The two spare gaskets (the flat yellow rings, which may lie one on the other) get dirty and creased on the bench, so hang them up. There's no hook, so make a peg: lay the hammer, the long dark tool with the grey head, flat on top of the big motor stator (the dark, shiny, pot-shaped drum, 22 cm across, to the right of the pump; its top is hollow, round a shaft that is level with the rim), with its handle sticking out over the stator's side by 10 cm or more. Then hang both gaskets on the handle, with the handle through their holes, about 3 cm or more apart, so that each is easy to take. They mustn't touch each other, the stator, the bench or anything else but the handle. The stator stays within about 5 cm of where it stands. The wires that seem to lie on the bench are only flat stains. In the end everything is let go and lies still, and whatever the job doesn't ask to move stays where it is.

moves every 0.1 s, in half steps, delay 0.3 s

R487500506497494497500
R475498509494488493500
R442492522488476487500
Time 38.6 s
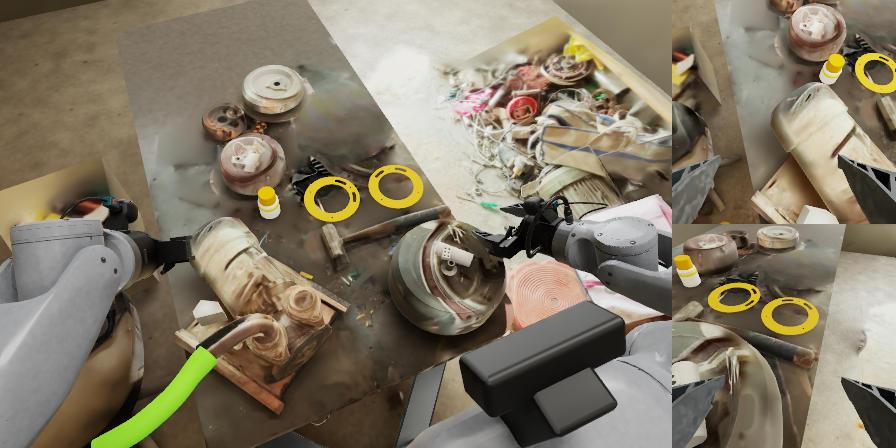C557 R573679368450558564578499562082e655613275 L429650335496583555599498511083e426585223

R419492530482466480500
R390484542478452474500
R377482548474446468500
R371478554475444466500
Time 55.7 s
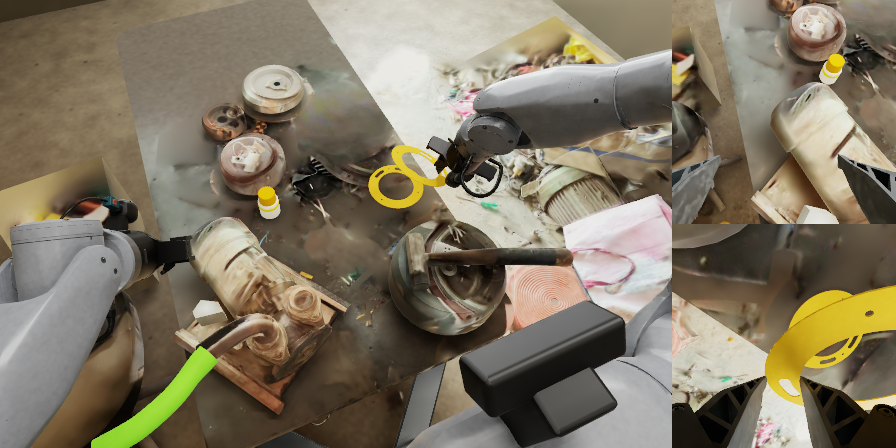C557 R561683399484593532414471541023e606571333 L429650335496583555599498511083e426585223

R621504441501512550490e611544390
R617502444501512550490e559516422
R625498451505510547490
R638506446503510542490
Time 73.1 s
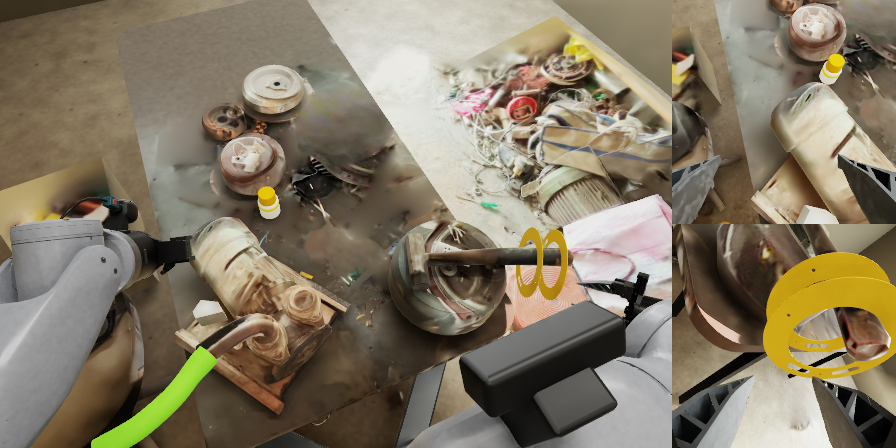C557 R614694335425538553510426567041e646593310 L429650335496583555599498511083e426585223

R503502497
R503502497
R503502497
R501502496
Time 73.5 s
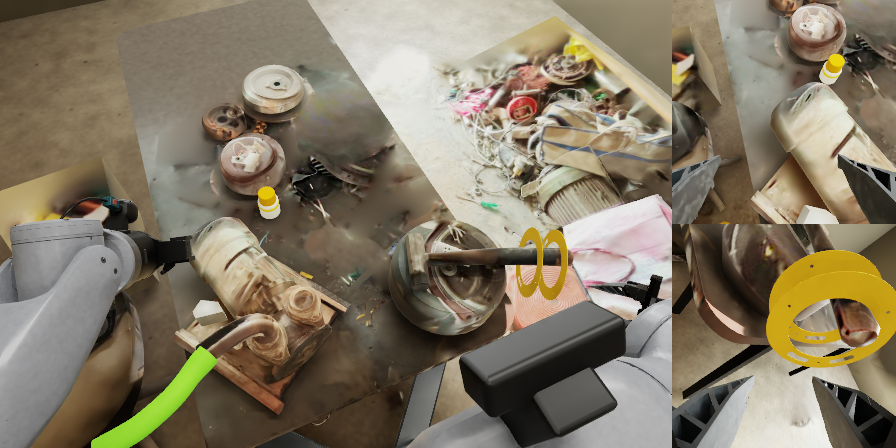C557 R618693334425539553510427567041e646593310 L429650335496583555599498511083e426585223

hold
hold
hold
hold
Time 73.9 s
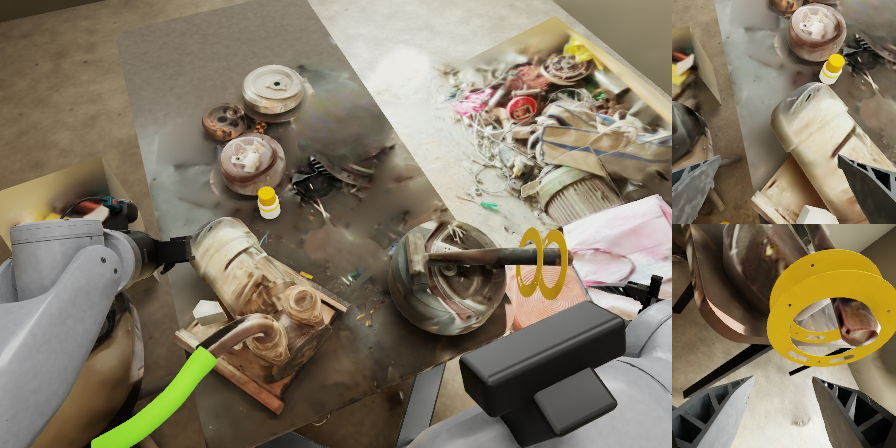C557 R618693334425539553509427567041e646593310 L429650335496583555599498511083e426585223

hold
hold
hold
hold
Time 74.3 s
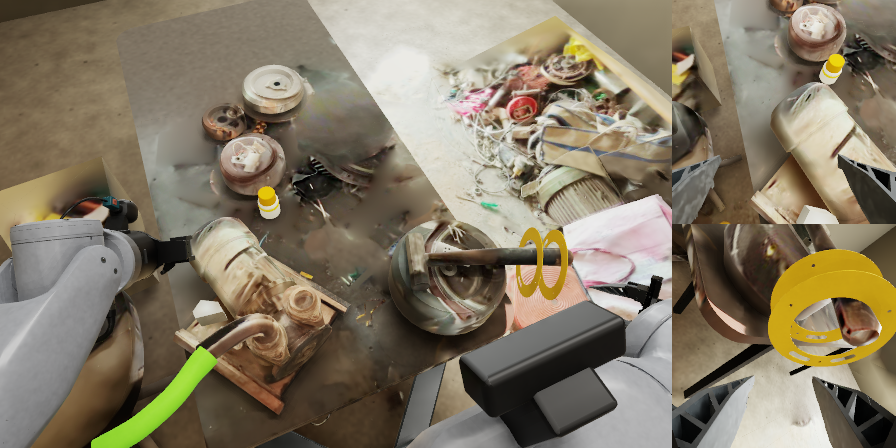C557 R618693333425539553510427567041e646593310 L429650335496583555599498511083e426585223

hold
hold
hold
hold
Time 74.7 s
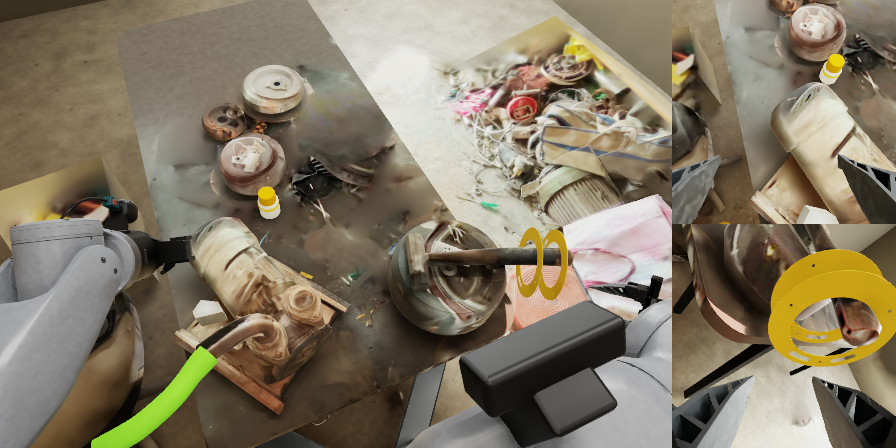C557 R618693333425539553510427567041e646593310 L429650335496583555599498511083e426585223

done
